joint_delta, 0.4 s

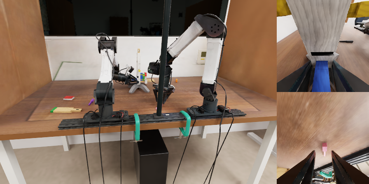R joints 48 92 46 -43 -11 97, 142 -42 34, -13 16 -98, -75 -67 -1, 41. L joints -4 137 89 -29 74 77, 439 60 68, 1 -96 -27, -100 -1 -1, 44. Camera -597 174 378, 93 -11 -36, -12 -99 0

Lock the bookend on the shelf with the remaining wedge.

R506518482532502498501 L500500500500500500488
